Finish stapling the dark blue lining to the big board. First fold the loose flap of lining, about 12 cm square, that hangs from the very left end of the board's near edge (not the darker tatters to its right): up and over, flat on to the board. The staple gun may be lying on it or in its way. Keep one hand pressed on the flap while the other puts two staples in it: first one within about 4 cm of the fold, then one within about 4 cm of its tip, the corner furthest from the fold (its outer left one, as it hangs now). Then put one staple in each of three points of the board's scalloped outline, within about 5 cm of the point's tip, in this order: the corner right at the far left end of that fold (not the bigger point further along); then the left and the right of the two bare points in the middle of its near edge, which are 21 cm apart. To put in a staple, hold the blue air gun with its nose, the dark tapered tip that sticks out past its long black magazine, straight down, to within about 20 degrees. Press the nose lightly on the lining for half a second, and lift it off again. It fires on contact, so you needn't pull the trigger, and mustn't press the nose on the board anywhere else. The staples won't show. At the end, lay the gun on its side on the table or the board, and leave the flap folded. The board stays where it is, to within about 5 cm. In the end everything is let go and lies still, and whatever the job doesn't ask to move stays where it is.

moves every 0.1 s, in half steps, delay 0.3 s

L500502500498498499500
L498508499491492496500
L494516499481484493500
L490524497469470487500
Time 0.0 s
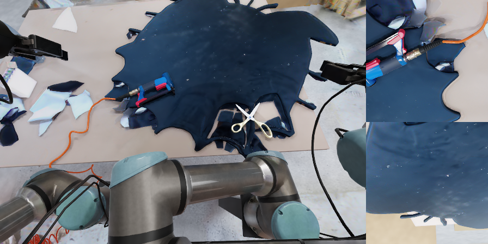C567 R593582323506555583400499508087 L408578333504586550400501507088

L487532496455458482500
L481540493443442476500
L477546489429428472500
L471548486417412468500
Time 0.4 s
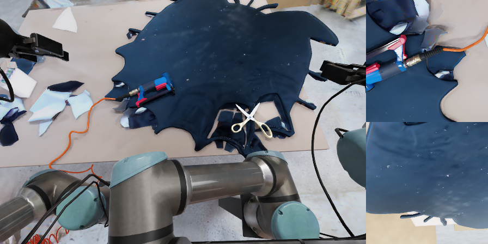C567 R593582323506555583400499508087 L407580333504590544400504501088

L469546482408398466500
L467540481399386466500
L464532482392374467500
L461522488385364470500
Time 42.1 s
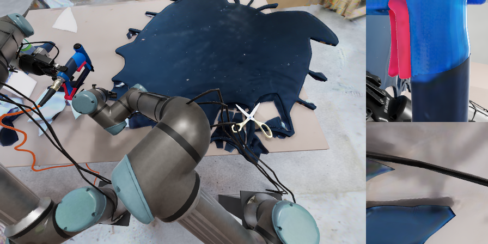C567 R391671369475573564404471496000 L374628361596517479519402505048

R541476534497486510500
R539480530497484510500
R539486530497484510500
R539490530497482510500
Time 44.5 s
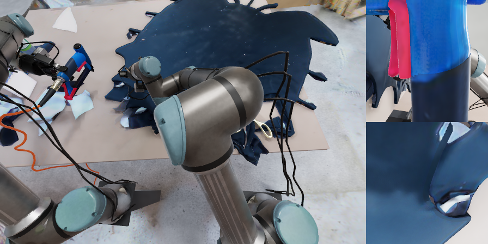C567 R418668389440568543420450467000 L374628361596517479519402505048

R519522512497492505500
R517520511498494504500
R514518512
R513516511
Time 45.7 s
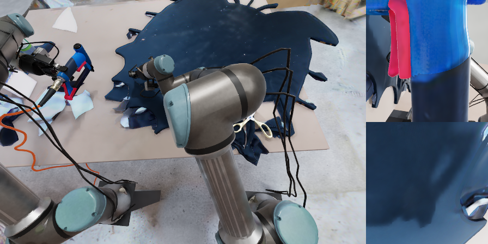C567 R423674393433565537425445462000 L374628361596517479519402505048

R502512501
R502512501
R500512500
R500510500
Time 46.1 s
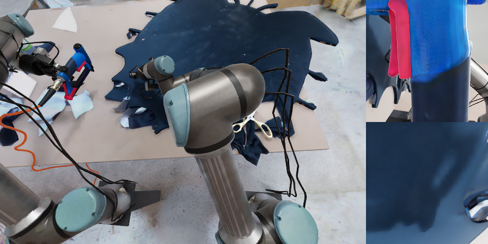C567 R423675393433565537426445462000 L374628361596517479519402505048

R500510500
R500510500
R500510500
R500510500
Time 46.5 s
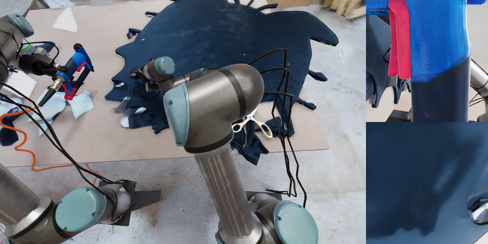C567 R424676393433565537426445462000 L374628361596517479519402505048

R500512500
R500510500
R500508500
R500506500
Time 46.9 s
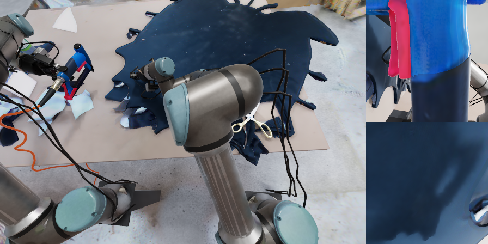C567 R423677393433565537426445462000 L374628361596517479519402505048

hold
hold
hold
hold
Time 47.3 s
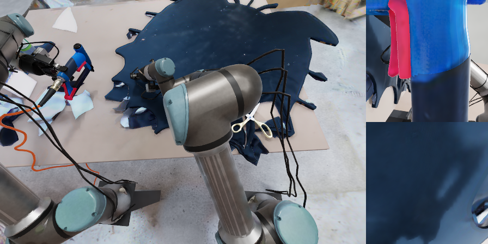C567 R423678393433565537426445462000 L374628361596517479519402505048

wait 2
R495498497498500499500
R475500488490502497500
R446502469478504494500
R411502445467508490500
R381498419456512485500
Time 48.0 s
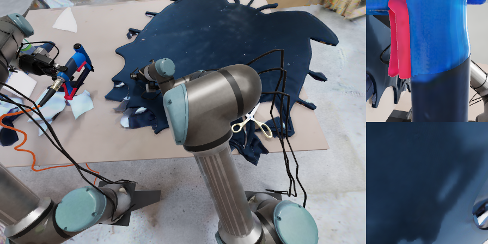C567 R423678393433565536426445462000 L374628361596517479519402505048

R362492394448514479500
R352484371443516474500
R354478353443518470500
R366472343449518468500
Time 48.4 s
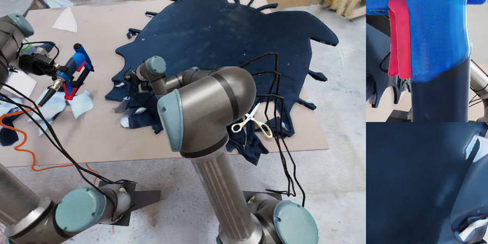C567 R414679388437571530423444471000 L374628361596517479519402505048

R383468344455516469500
R407468358463514471500
R432472389474510476500
R457478425483508485500
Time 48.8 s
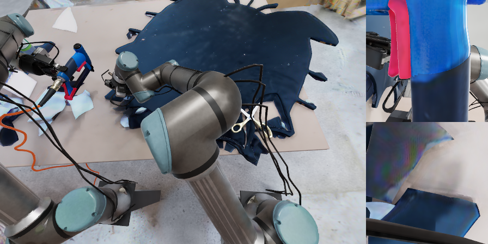C567 R397677372447583516415448489000 L374628361596517479519402505048

R476484455491504491500
R487490476495502496500
R495492488
R496494494
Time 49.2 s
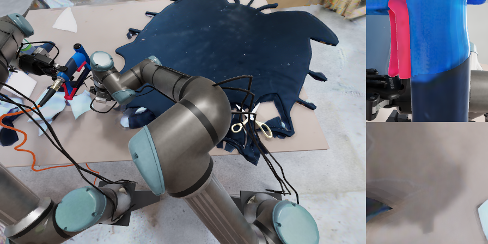C567 R388675358457590507410456499000 L374628361596517479519402505048

R497494496
R499494497
R499496497
hold
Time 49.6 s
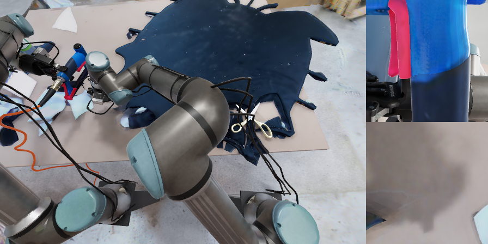C567 R387674356458590506409458500000 L374628361596517479519402505048

hold
hold
R502512501
R502522501
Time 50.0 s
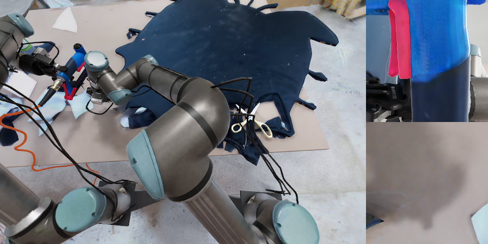C567 R387673356458590506409458500000 L374628361596517479519402505048

R502530501
R502536501
R502538501
R502536501
R502534501
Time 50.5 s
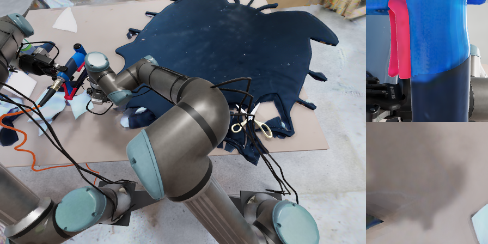C567 R387674356458590506409457500000 L374628361596517479519402505048

R502534501
R502532501
R502526501
R502524501
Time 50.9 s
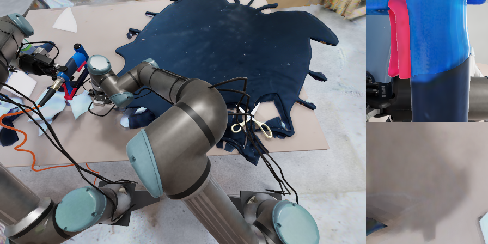C567 R387678356458590506409458500000 L374628361596517479519402505048

R502522501
R502522501
R502522501
R502522501
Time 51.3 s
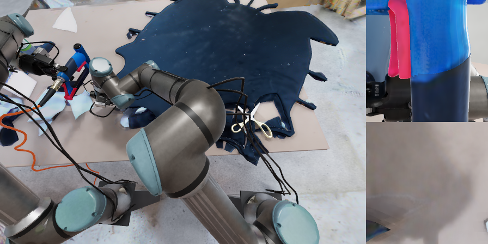C567 R387681356458590506409458500000 L374628361596517479519402505048

R502520501
R502520501
R503518499
R503518499
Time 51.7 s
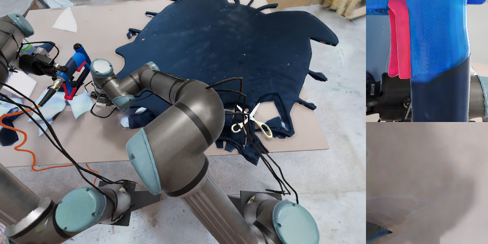C567 R387682356458590506409458500000 L374628361596517479519402505048

R503516499
R502516501
R502516501
R502516501
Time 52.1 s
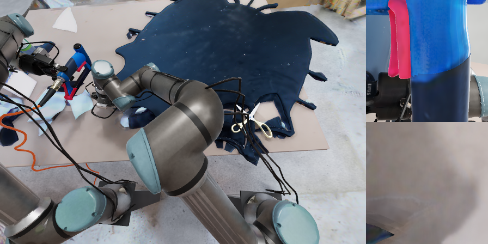C567 R387683356458590506409458500000 L374628361596517479519402505048

R502516501
R502516501
R502516501
R503516499
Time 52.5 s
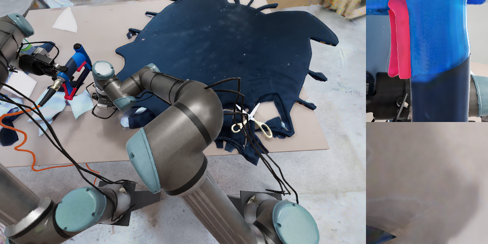C567 R387684356458590506409458500000 L374628361596517479519402505048

R503518499
R503518499
R504518497
R504518497
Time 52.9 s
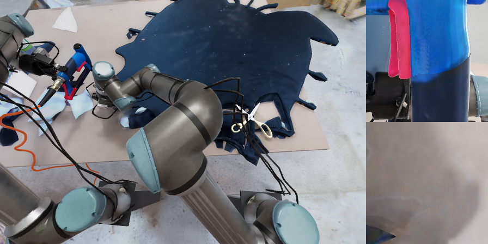C567 R386685356457590506410457500000 L374628361596517479519402505048

R504518497
R504518497
R505516498
R505516498
R505516498
R505508503
R505498507
R507498512
R507498517
R507498521
R506500521
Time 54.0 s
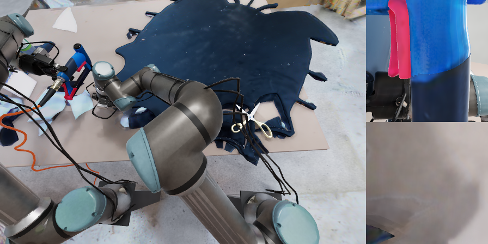C567 R386685356457590506410457500000 L374628361596517479519402505048

R506502521
R505504518
R504504515
R503504513
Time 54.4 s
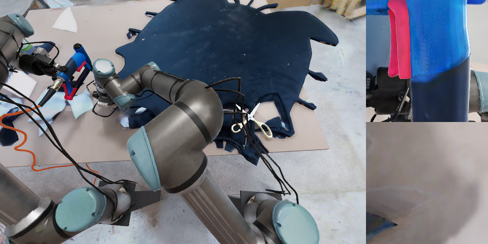C567 R387684358458590506409458500000 L374628361596517479519402505048

R503504513
R503504513
R503506513
R503506513
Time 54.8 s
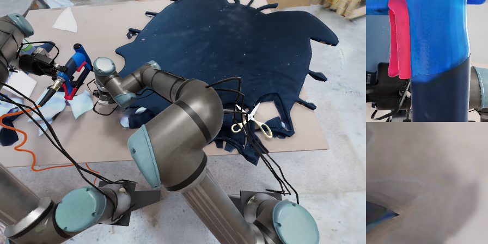C567 R387684360458590506409458500000 L374628361596517479519402505048

R504506511
R504506511
R504504511
R504504511
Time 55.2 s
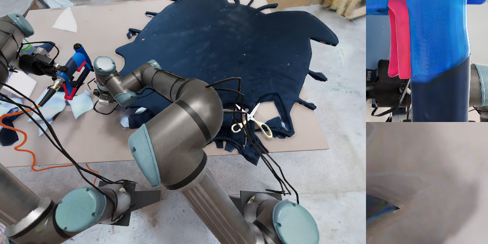C567 R388684361458590506409458500000 L374628361596517479519402505048

R503504513
R505506513
R505506516
R505506516
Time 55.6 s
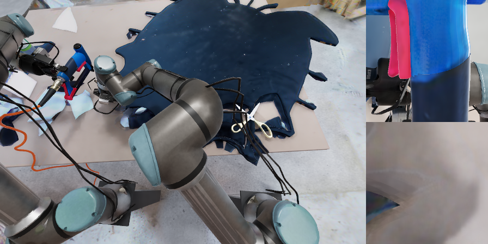C567 R388684361458590506409458500000 L374628361596517479519402505048

R508506515
R507510512
R505510507
R505510504
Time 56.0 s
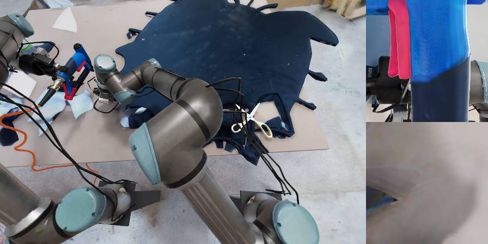C567 R387683362457590506410457500000 L374628361596517479519402505048

R505510504
R505510503
R505510503
R505510503
R505510503
R503502499
R503494495
R501494485494500499500
R500494478492500498500
R496494471487500498500
R494496475489500499500
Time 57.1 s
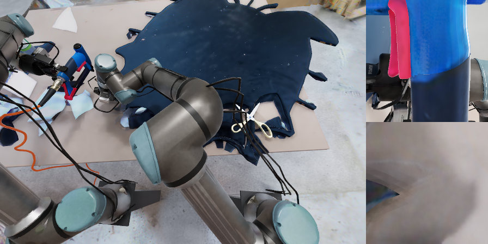C567 R388683363458590506410457500000 L374628361596517479519402505048

R494500475493500501500
R495502478
R495504478
R498506481
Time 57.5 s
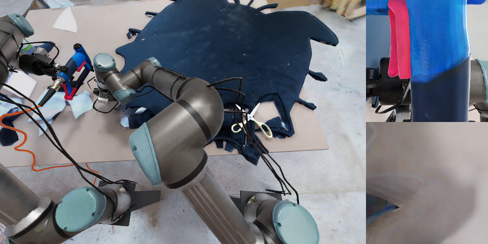C567 R388683360458591502409458502000 L374628361596517479519402505048

R497510487
R498512490
R498514495
R498514495
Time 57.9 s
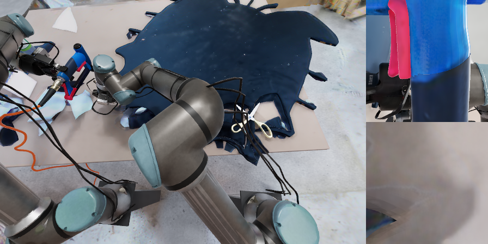C567 R387683358458591502409458502000 L374628361596517479519402505048

R499514497
R500516500
R501514503
R502512505
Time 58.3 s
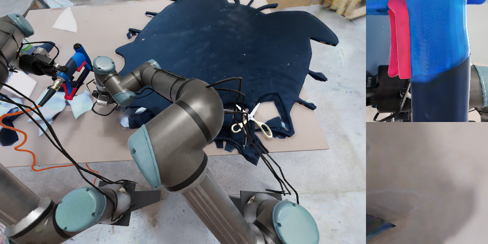C567 R387683357458591502410457502000 L374628361596517479519402505048

R502510510
R503506513
R503506513
R504506511
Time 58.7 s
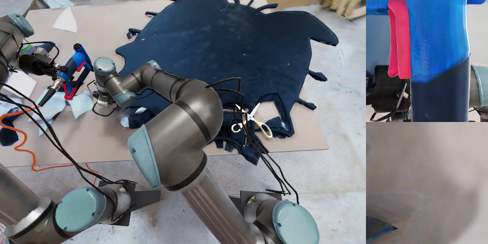C567 R387685357458591502409458502000 L374628361596517479519402505048

R504506511
R504506511
R504506511
R504506511
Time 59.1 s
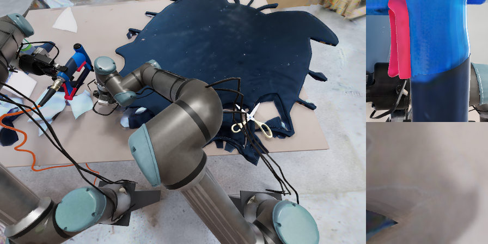C567 R387685358458591502409458502000 L374628361596517479519402505048

R503506508
R503506508
R503506508
R503506508
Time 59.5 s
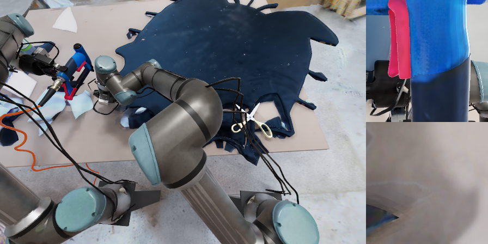C567 R387685359458591502410458502000 L374628361596517479519402505048

R504506511
R504506511
R503506508
R504506506
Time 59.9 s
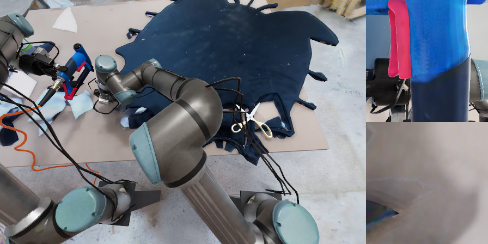C567 R387685360457590502410457502000 L374628361596517479519402505048

R503506504
R504506502
R504506502
R502504501
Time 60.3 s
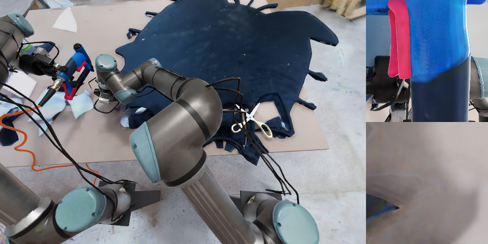C567 R387685361457590502410457502000 L374628361596517479519402505048

R502504501
R502504501
R503504499
R502504501
R503504504
R504504506
R504504506
R505504509
R505504509
R505504509
R505504509
R505504509
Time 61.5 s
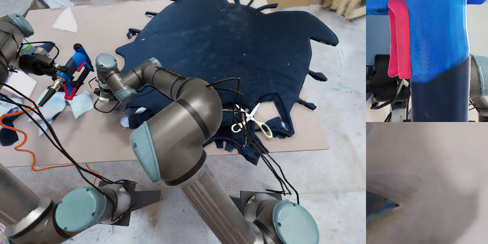C567 R387685361457590501410457502000 L374628361596517479519402505048

R505504509
R505504507
R505504507
R505504507
R505504507
R505502504505502498500
R505500504512502499500
R505496504512502499500
R504494502510502498500
R504490502507502499500
R504484502
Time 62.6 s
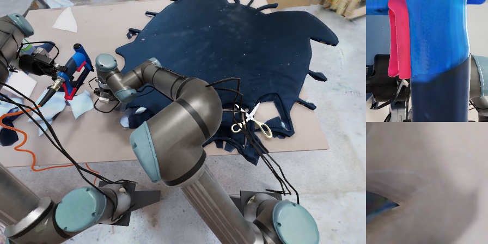C567 R387685361457590502410457501000 L374628361596517479519402505048

R504476502517506497500
R501466503529510494500
R500458504542512492500
R499454506552516490500
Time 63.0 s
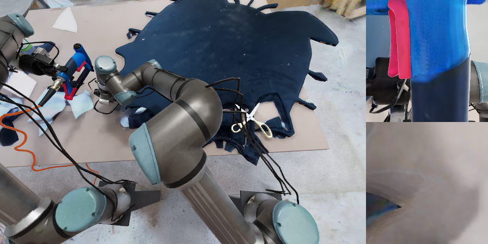C567 R388685361458591505409458501000 L374628361596517479519402505048

R501450507556518490500
R504448511558518491500
R505450512558518491500
R507452512558518491500
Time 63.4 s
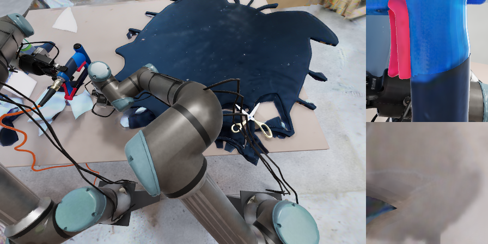C567 R388681361462590520408461499000 L374628361596517479519402505048

R505458507556518490500
R504460506559518489500
R503466495544514493500
R500476482529510494500
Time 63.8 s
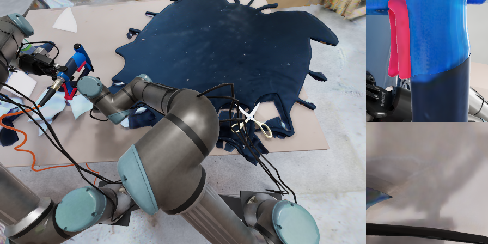C567 R388676363468584544406466497000 L374628361596517479519402505048

R496490476517506497500
R494502472508502497500
R492514476
R490524479
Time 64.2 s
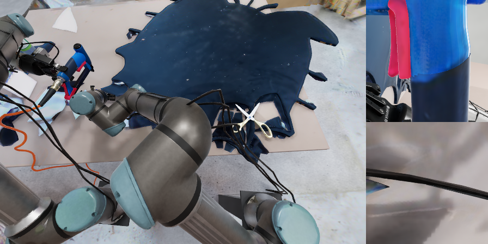C567 R389672363474575561405470496000 L374628361596517479519402505048

R493532488
R492536494
R495530506
R498522517
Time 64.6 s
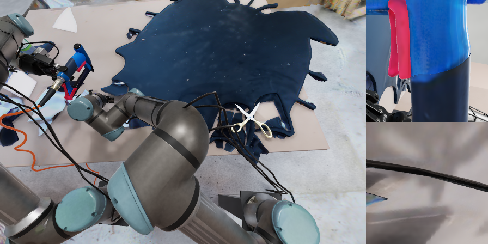C567 R388673361475573563404471496000 L374628361596517479519402505048

R501506525
R505492531
R520462541
R533434545
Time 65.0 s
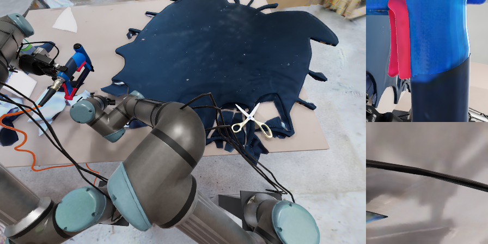C567 R388677361475574563404471496000 L374628361596517479519402505048

R548424552
R557420557
R556438550500496504500
R550452543499492506500
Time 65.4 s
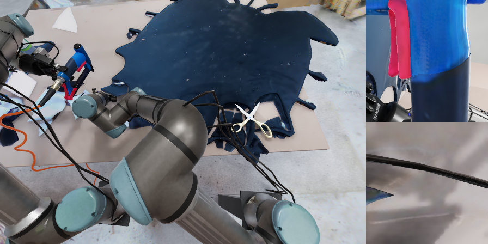C567 R390674366476574563404471496000 L374628361596517479519402505048

R542464536497488510500
R538470532497486510500
R535474528497484510500
R535480528497484510500
